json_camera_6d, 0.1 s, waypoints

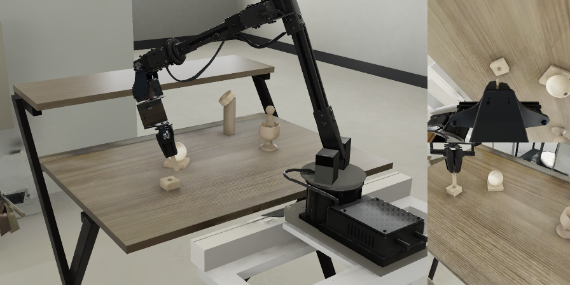R -80 10 1072, 30 94 18, -8 -16 98, 8. Camera 454, 1 -94 -34
{"arm": {"position": [-0.080, 0.010, 1.072], "rotation": [-0.949, 0.313, -0.032, -0.085, -0.159, 0.984], "gripper": 0.008}}

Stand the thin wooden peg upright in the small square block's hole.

{"arm": {"position": [-0.086, 0.020, 1.069], "rotation": [-0.955, 0.296, 0.002, -0.055, -0.181, 0.982], "gripper": 0.000}}
